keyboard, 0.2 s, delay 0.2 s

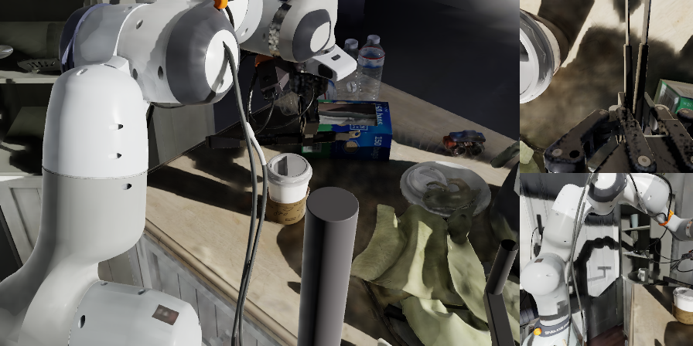R 95 734 1025, 0 100 -3, -8 3 100, 20. Camera 836, 0 63 78, 100 0 0

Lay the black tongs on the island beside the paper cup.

> d13 f19 s8 e7 x20
